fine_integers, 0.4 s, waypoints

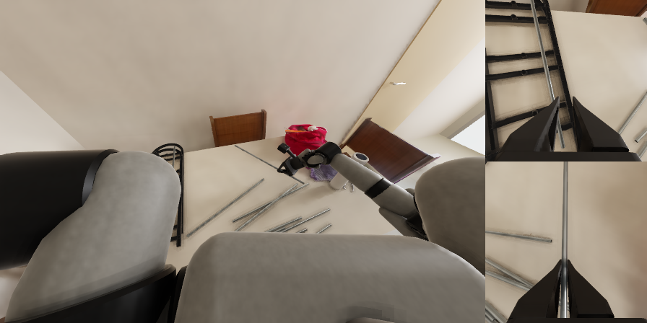R 513 -128 78, 27 51 -82, 76 -64 -15, 9. L 419 383 99, 58 -16 -80, 6 -97 24, 22. Base. Camera 68 61 599, 69 0 -72, 2 -100 2
51322,-12824,7795,-24569,-10744,-6715,852,41894,38311,9931,27836,1995,8782,2187,0,0,0

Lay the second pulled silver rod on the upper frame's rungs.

52274,-6871,9057,-21277,-15408,-6003,0,42759,34419,12351,27225,-4081,8342,2748,-11,-8,3
